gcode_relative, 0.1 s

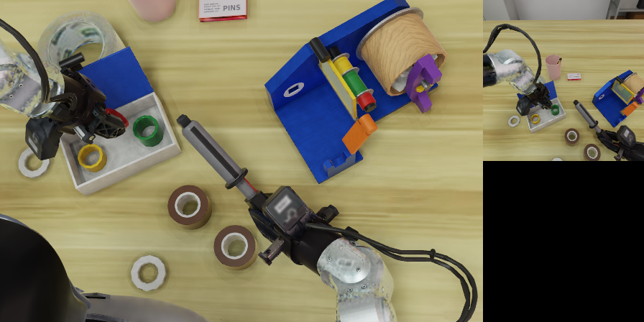R 202 -98 57, 55 68 -48, -75 66 6, 20. L 300 92 95, 13 -22 -97, -72 -69 6, 35. Camera 1 -204 877, 30 15 -94, 6 -99 -14

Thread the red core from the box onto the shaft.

T1 G91 G1 X0.0 Y0.0 Z0.0 A0.0 B0.0 C0.0 S0.0
T2 G91 G1 X0.5 Y-2.3 Z2.2 A-3.8 B-0.1 C1.5 S31.5
